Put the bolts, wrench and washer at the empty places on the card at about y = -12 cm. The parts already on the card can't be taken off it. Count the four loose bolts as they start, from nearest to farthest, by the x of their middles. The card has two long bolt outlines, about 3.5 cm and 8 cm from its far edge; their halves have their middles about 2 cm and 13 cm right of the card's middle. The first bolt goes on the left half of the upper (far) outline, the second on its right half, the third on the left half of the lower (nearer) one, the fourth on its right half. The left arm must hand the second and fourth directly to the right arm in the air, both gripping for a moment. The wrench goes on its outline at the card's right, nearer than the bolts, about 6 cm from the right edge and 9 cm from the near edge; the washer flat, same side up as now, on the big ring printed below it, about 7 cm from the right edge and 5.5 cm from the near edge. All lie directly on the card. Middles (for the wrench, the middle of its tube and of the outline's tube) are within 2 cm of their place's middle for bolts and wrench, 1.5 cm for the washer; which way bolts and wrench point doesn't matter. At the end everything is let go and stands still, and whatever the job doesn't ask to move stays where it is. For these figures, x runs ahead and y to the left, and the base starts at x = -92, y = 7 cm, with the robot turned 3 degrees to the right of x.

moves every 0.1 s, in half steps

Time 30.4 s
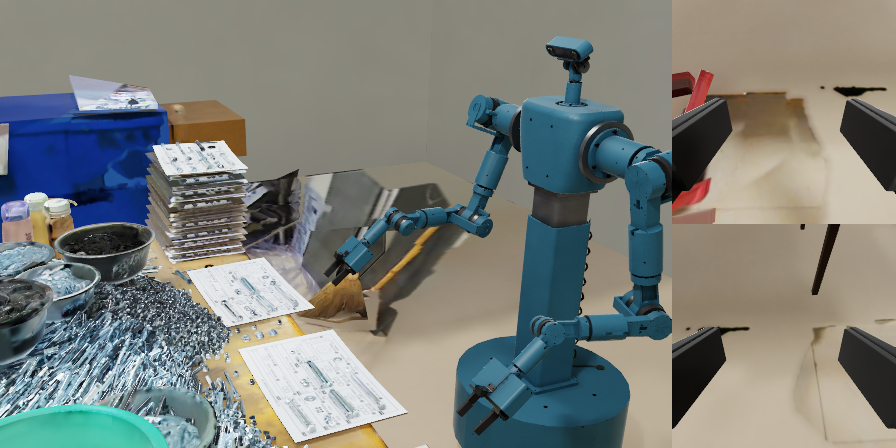C520 R495749811430566474466502594073e615710864 L581761625430566473465501593072e707713666 E500534

R500486500e500486500 L500486500e500486500 B500500501
R501472498e500472500 L500470496e499472497
R501464498e500464500 L500462496e499464497
R501464498e500464500 L500462496e499464497
R501464498e500466500 L500462496e499464497
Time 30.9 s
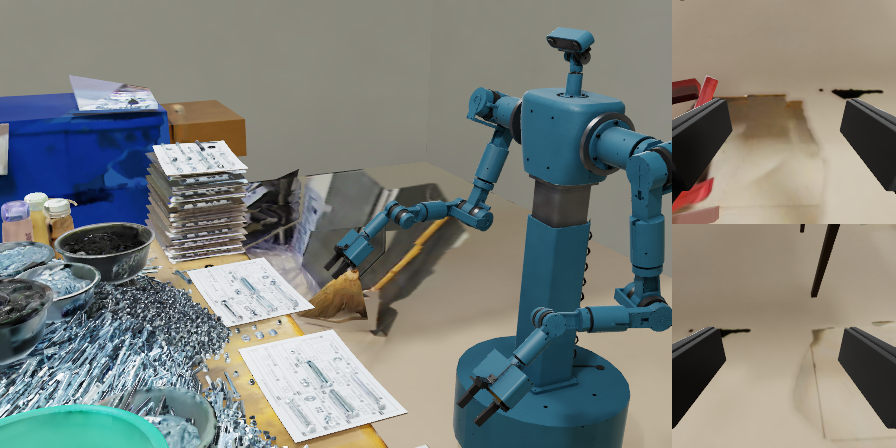C520 R495742811430566474466502594073e615703864 L581754625430566473465501593072e707706666 E500534

R500466500e500466500 L499462497e499466497
R500466500e500464500 L499462497e499464497
R500464500e500464500 L500464496e501464498
R500464500e500464500 L501464496e501464498
R500466500e500466500 L501462498e501464498
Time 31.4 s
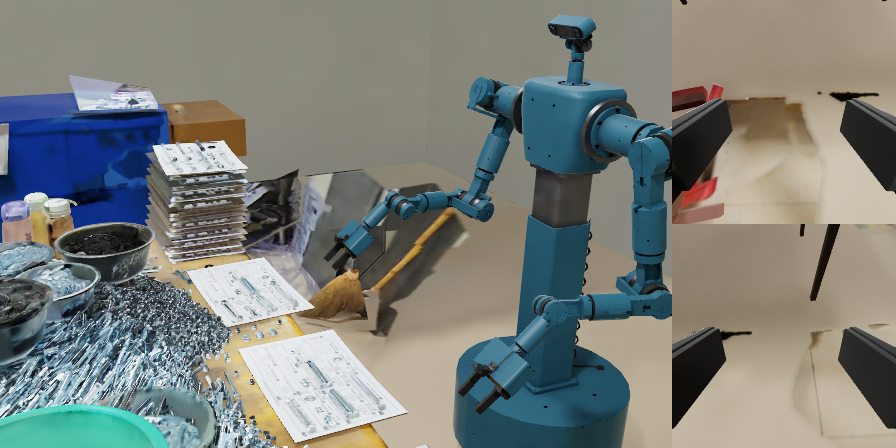C520 R495733811430567474466502594073e615695864 L581746625430566473465501594072e707698666 E500534

R500464500e500466500 L499462497e499464497
R500464500e500464500 L500464496e498464499
R500464500e500464500 L500462496e500464500
R500464500e500466500 L499462497e499464497
R500466500e500466500 L499462497e501466498
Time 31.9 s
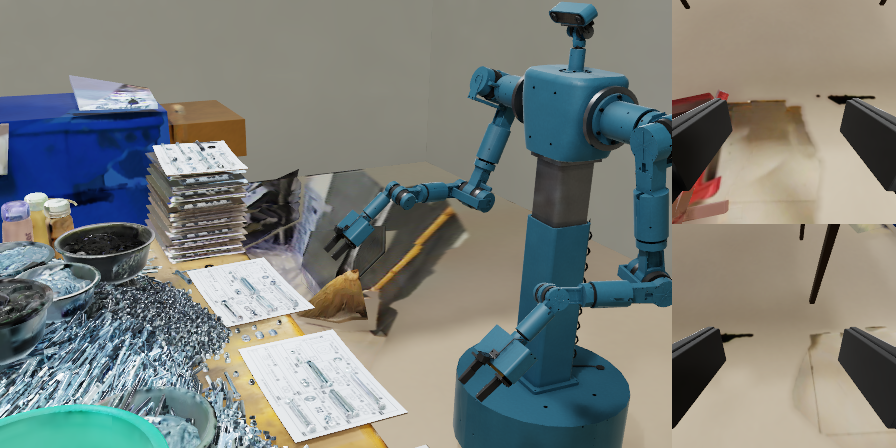C520 R495725811430567474466502594073e615686864 L581737625430566473465501594072e707689666 E500534

R501464498e500466500 L501464496e501464498
R500464500e500464500 L501464496e501464498
R500464500e500464500 L500462496e499464497
R500466500e500464500 L500462496e499464497
R500464500e500464500 L500462496e499464497
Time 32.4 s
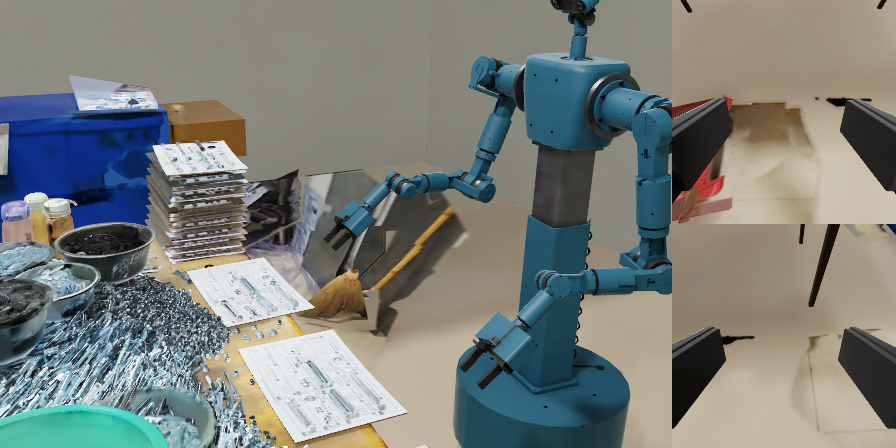C520 R495716811430567474466502594073e615677864 L581728625430566473465501594072e707680666 E500534

R500464500e500466500 L499462497e499464497
R500464500e500466500 L499464497e501466498
R500466500e500466500 L500464496e501464498
R500466500e500464500 L501462496e500464500
R500464500e500464500 L501462498e500464500
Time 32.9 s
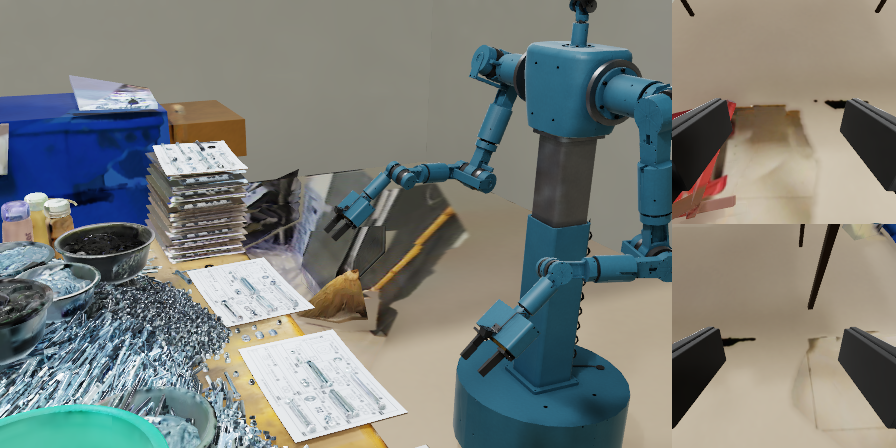C520 R495707811430567474466502594073e615668864 L581720625430566473465501593072e707671666 E500534

R500464500e500464500 L499462497e499464497
R500466500e500466500 L500464496e499464497
R500464500e500466500 L500464496e499464497
R501464498e500464500 L499462497e499464497
R500464500e500464500 L499462497e501464498
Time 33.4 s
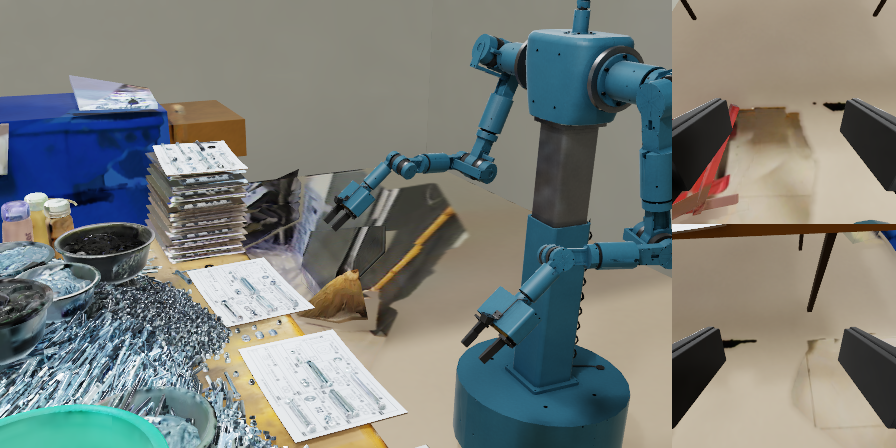C520 R495698811430567474466502594073e615660864 L581711625430566473465501594072e707663666 E500534

R500464500e500466500 L501462496e501464498
R500464500e500466500 L501462496e501464498
R500466500e500466500 L499464497e499464497
R500466500e500464500 L499462497e499464497
R500464500e500464500 L500462496e498464499
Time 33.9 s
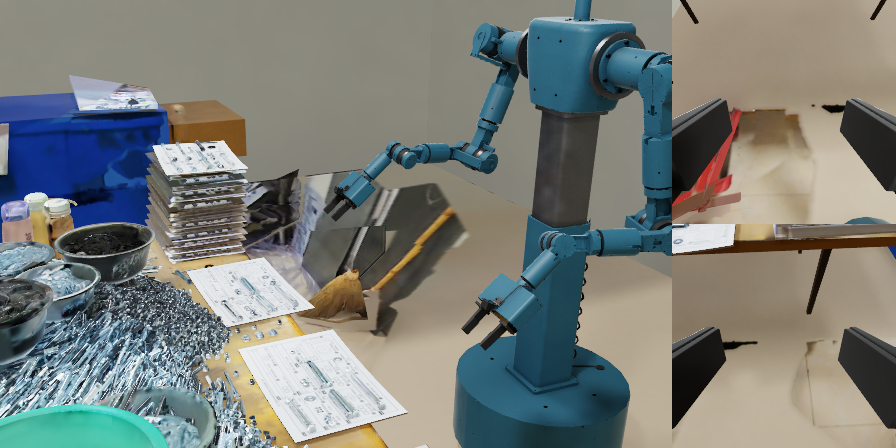C520 R495690811430567474466502594073e615651864 L581702625430566473465501594072e707654666 E500534

R500464500e500464500 L500462496e498464499
R500466500e500466500 L499462497e499464497
R500464500e500466500 L501464498e501466498
R500464500e500466500 L501464496e501464498
R500466500e500464500 L500464496e499464497
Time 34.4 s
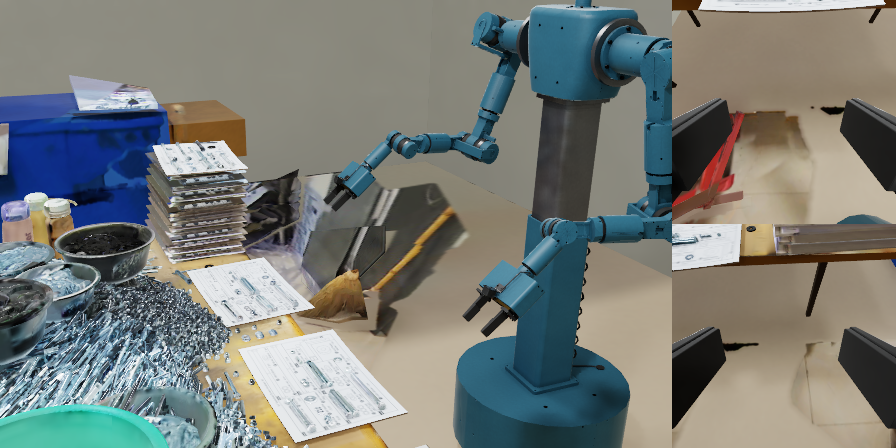C520 R495681811430567474466502594073e615642864 L581693625430566473465501594072e707645666 E500534

R500464500e500464500 L500462496e499464497
R500464500e500464500 L500462496e499464497
R500464500e500466500 L500462496e499464497
R500464500e500466500 L499462497e499464497
R500466500e500464500 L499462497e500464500
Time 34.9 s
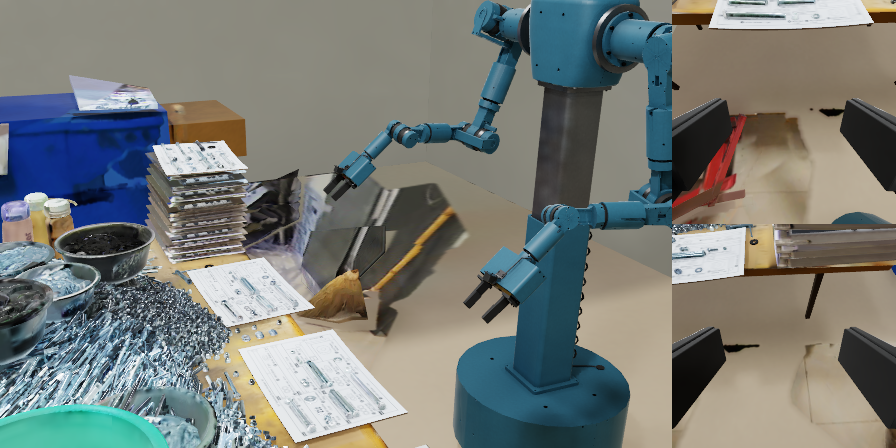C520 R495672811430567474466502594073e615634864 L581684625430566473465501594072e707637666 E500534

R500464500e500464500 L501464496e500464500
R500466500e500466500 L501464496e501466498
R500480500e500480500 L499478497e499480497
R500492500e500494500 L499492497e499494497
R500498500e500500500 L500496496e499498497
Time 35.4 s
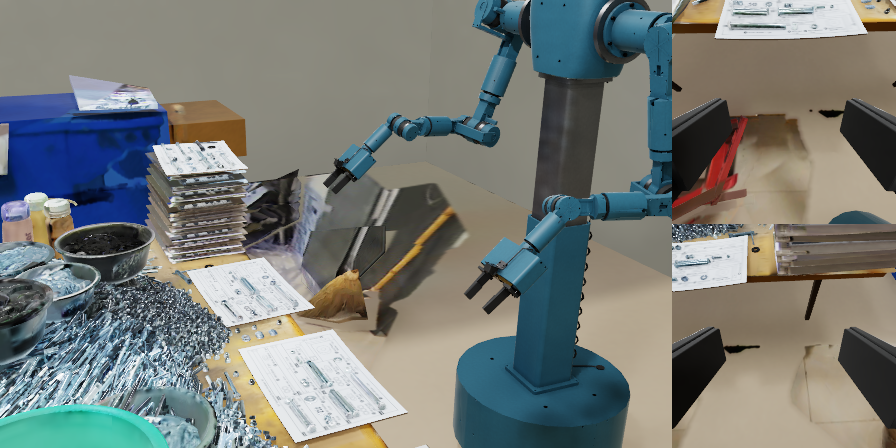C520 R495667811430567474466502594073e616628864 L581679624430566473465501593072e708631665 E500534

Re500500500 L500496496e499498497
Re500500500 L499498497e501498498
L501498498
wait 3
R508500496499502497500 L514500497501502498500
R515502493500506496500 L527500495
R526502488498510493500 L556502493500508496495
R536502483498514489500e499498504 L578502491500512494495
R549506476495518483494e501498492 L601504486499512491492
